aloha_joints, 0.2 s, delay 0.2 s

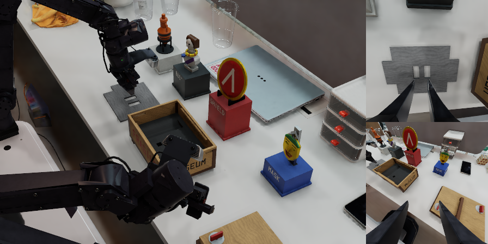R joints -29 36 40 -49 -43 -35, 222 -283 200, 76 36 -53, 43 -90 0, 59. L joints -13 101 69 -46 -1 -6, 355 225 53, 19 -3 -98, -12 -99 1, 28. Camera -118 -784 890, 41 63 -66, 84 -55 0
[-0.224, 1.757, 1.212, -0.796, -0.011, -0.110, 0.32, -0.500, 0.625, 0.702, -0.849, -0.754, -0.608, 0.68]

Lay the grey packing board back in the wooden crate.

[-0.220, 1.762, 1.217, -0.810, -0.011, -0.111, 0.31, -0.500, 0.625, 0.702, -0.849, -0.754, -0.608, 0.70]
